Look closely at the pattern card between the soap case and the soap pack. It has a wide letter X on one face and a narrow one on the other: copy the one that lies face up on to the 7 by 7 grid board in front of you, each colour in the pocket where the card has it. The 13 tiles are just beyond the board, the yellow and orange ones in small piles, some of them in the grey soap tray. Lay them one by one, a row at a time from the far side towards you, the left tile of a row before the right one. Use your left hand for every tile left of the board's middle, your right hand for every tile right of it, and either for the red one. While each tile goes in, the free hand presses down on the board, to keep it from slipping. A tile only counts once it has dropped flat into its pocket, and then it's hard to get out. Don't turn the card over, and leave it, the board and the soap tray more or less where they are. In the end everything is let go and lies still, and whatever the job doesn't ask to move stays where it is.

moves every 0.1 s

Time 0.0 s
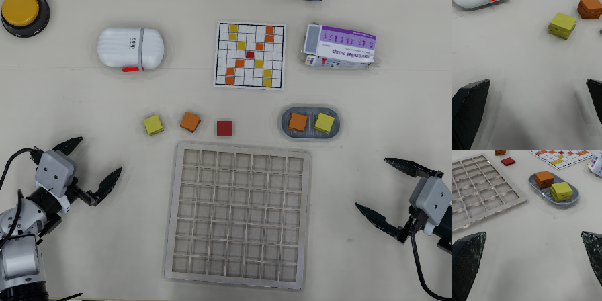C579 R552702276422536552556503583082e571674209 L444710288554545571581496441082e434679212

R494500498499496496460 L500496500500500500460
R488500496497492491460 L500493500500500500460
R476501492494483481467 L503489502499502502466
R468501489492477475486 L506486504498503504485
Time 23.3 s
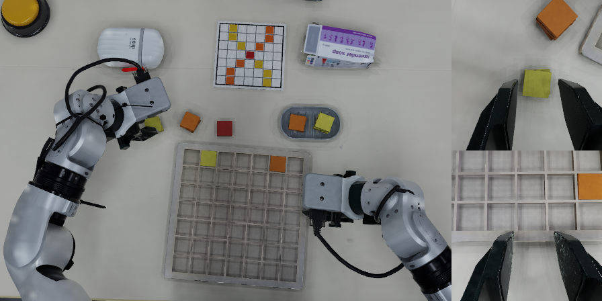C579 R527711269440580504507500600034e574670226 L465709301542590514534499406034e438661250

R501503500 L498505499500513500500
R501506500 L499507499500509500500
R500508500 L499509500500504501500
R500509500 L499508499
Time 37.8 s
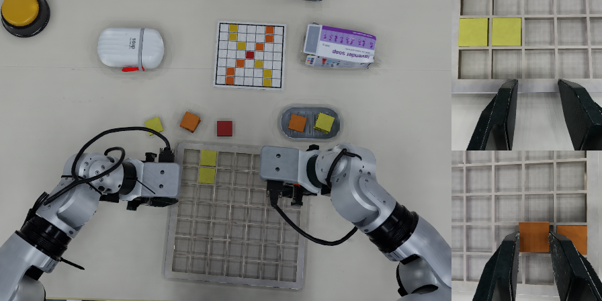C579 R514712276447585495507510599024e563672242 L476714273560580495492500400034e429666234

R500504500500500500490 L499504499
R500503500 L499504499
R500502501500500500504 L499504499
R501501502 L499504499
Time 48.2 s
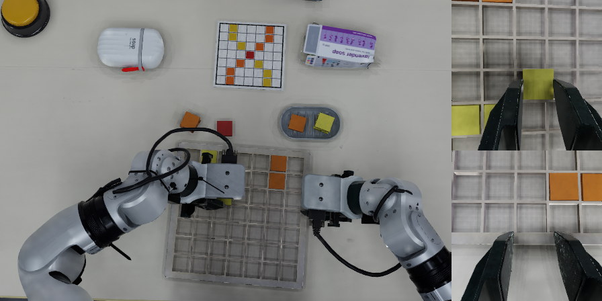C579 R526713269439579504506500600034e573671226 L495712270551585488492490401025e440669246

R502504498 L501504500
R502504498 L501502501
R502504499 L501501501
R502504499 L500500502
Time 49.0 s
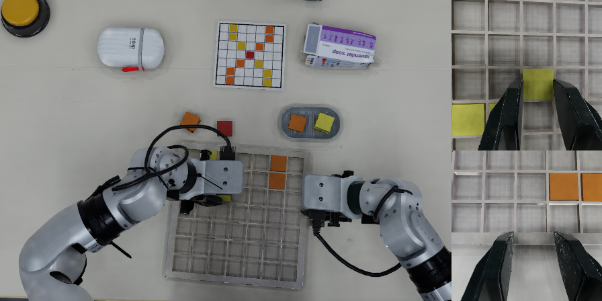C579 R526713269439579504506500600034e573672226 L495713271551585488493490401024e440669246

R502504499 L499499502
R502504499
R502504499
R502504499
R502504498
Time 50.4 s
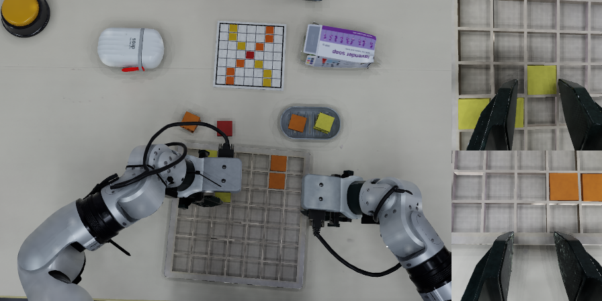C579 R526713269439579504506500600034e573671226 L494712273550586489493491401034e439668246

R502504498 L490489499501500498500
R502499498 L470492501504500494500
R502495498 L455495501506502491500
R501487506498502498500 L460497502506502491500
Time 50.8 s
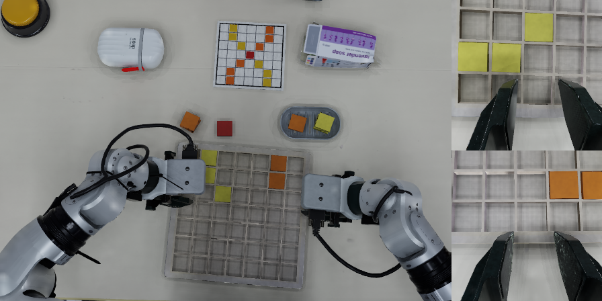C579 R527712269440580505508500600034e572671227 L480712273553584493495495400034e431665239

R500480516499503497500 L475497504505503491500
R498482538498507494500 L490499502503502494500
R497490552497510491500 L496501501501501497500
R499500561495513489500
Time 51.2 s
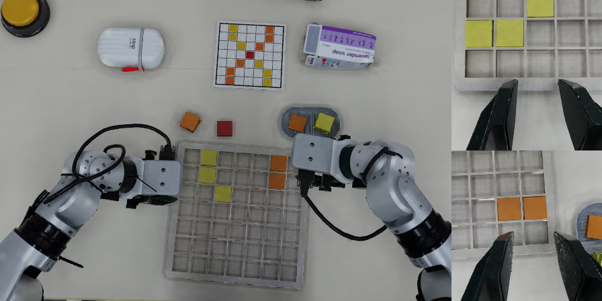C579 R524705285446583509515499599034e567669240 L476711274558582496493500400034e428664235

R504507561494514488500
R506510545495511490500 L501501498
R508511529496508492500 L501501498
R507508513498504495500
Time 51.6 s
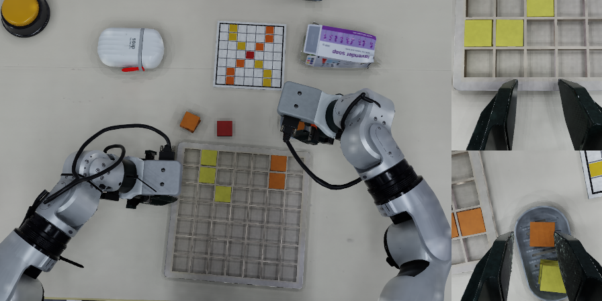C579 R524708300455589510527502596034e558665252 L476712274558581495492500400034e428665235

R504504507
R502501504
R500499503
R500497503
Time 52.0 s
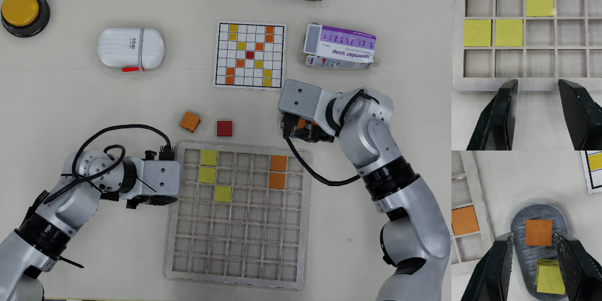C579 R524709300457590510527503596034e556665253 L476712274558581495493499400034e428665235

R500497503
R500497503
R500497503
R500497503
R499497502
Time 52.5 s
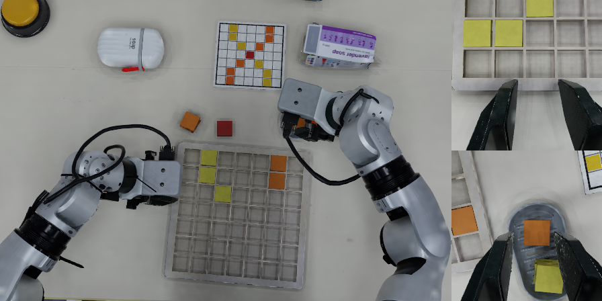C579 R524709301457590510527502596034e556665253 L476712274558581495493499400034e428665235

R500498501
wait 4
R500500501 L499500499
R500500502
R501503502500501500500 L499501499
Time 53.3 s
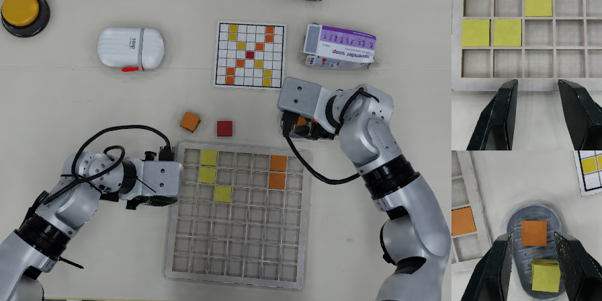C579 R524708301457590511527501596034e556665254 L476712273558581495493499400034e428665235

R500506502 L499502500
R499510501 L499505500
R500513500 L499508500
R500513499 L499509500
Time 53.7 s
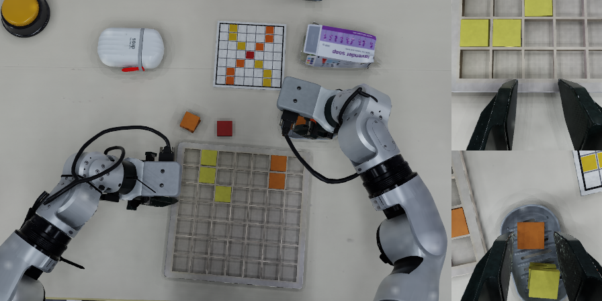C579 R524711302457590512528500596034e555665254 L476713273559580495493499400034e429665234

R500512498 L499508499
R500508498 L499505499
R500505498 L499504499
R500504498 L499504499
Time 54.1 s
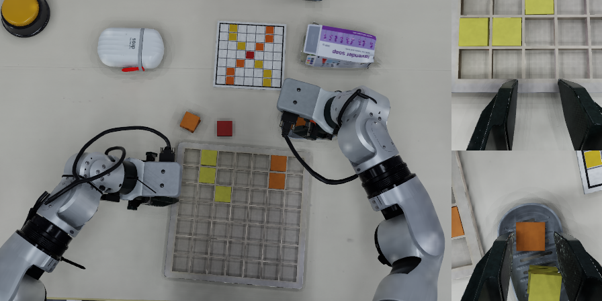C579 R524712302457590512528500596034e555666253 L476714273559580495492500400034e429666235

R500504498 L499504499
R499504498 L499504499
R499502498 L498504499
L498504498
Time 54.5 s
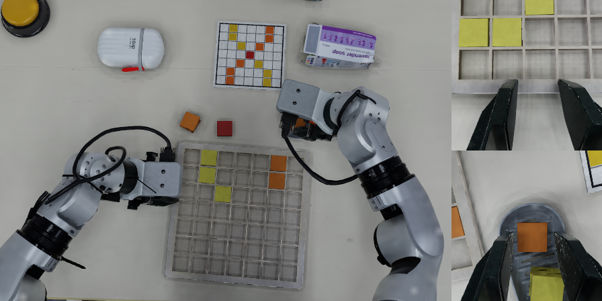C579 R524713302457590511528501596034e555666253 L476714273559580495492500400034e429666235

L498504499
L498504499
L498504499
R500500500500500500483 L498504499
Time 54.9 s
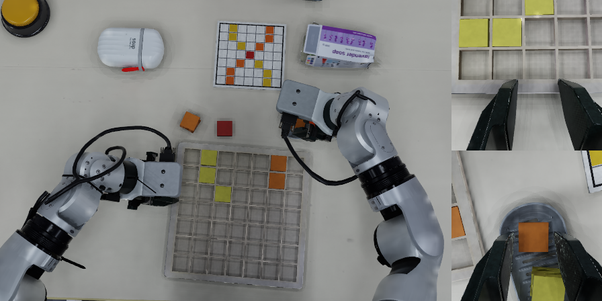C579 R524713302457590511528501596030e555666253 L476714273560580495492500400034e429666235

R500500500500500500483 L498504499
R500500500500501500491 L498504499
R500500500500501500493 L498504499
R500496500500500500493 L498504499
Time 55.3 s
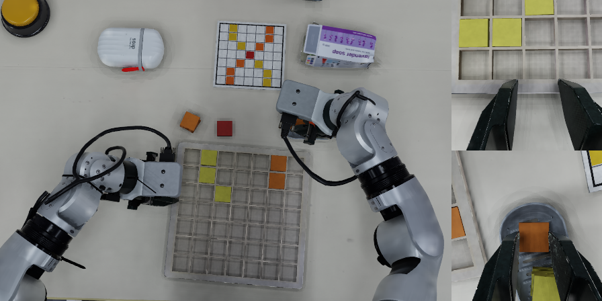C579 R524713302457590512528501596024e555666253 L476714273560580495492500400034e429666235

R500492500500500500493 L498504499
R500487499 L498504498
R499482499 L498504499
R490484486500497502490 L498504499
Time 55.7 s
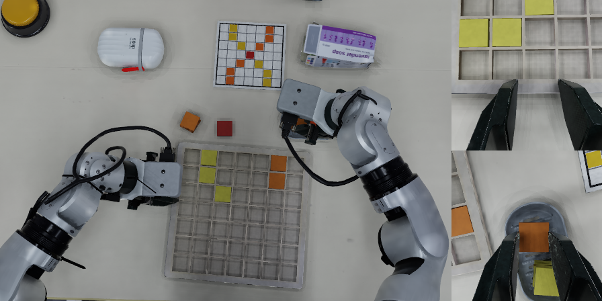C579 R524710301458590511528501596024e556666252 L476714273560580495492500400034e429666235

R482489472499494504490 L498504499
R472494455498491506504 L498504499
R466494445497489507500 L498504499
R464494443497489507490 L498504499
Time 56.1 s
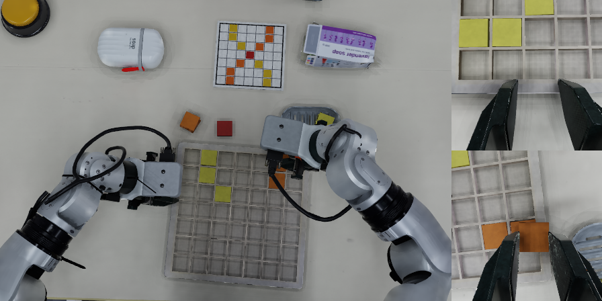C579 R515709284452588503517506598024e560670247 L476714273560580495492500400034e429666235

R467494445497489506490 L498504499
R475497458498492504504 L498504499
R481499470498494503500 L498504499
R491505485499497502490 L498504499
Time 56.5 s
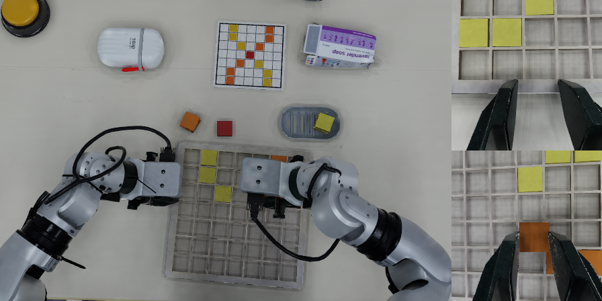C579 R508708271448585496507509599024e560673244 L476714273560580495492500400034e429666235

R496509492 L498504499
R498509497499499501504 L498504499
R499508499 L498504499
R500506499499500500490 L498504499
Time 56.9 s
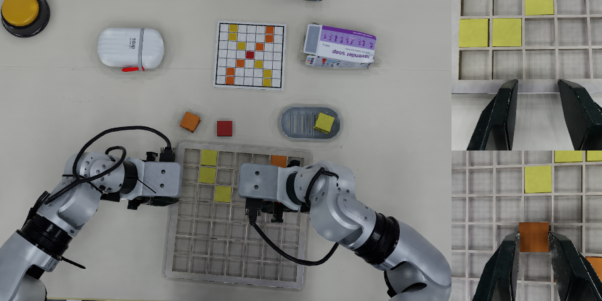C579 R507710270447585495506509599024e560675242 L476714273560580495492500400034e429666235

R500504499 L498504499
R499502499500500500504 L498504499
R499502499 L498504499
R499501499500500500490 L498504499
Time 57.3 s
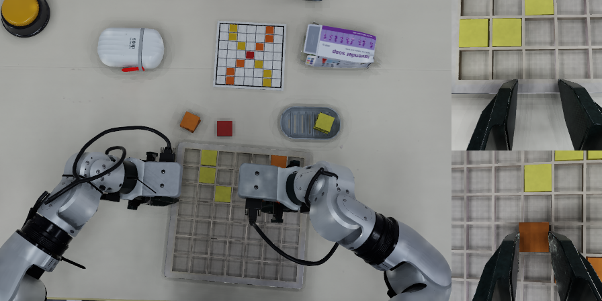C579 R507710270447585495506509599024e560675242 L476714273560580495492500400034e429666235

L498504499
R500501499500500500504 L498504499
L498504499
R500500500500500500490 L498504499
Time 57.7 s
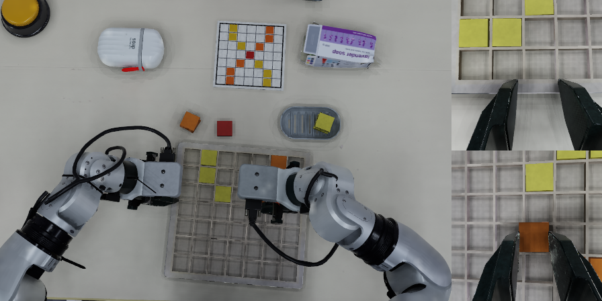C579 R507711269447585495506510599024e560675242 L476714273560580495492500400034e429666235

L498504499
R500500500500500500504 L498504499
R499501500 L498504499
R499503500500501500490 L498504499
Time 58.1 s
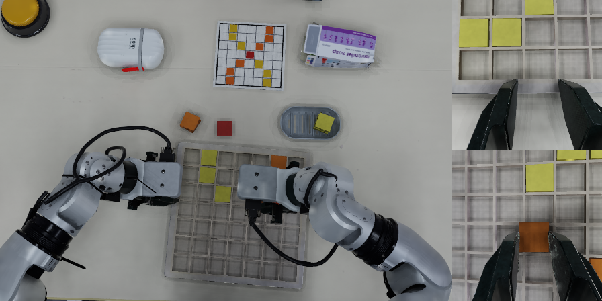C579 R507711269447585495506509599024e560675242 L476714273560580495492500400034e429666235

R500504500 L498504499
R501505500500501500504 L498504499
R501503501 L498504499
R501502502499500500490 L498504498
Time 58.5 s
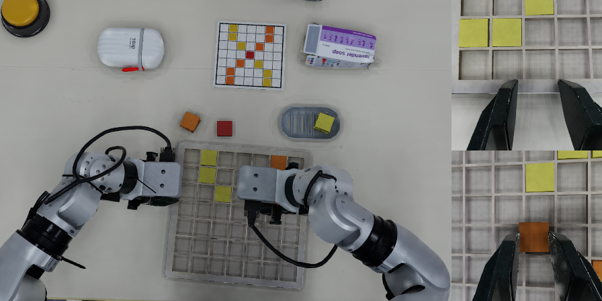C579 R507712269447585496507509599024e559676241 L476714273560580495492500400034e429666235

R502502503 L498504499
R503501504500501500504 L498504499
R503500504 L498504499
R504500505500501500490 L498504499
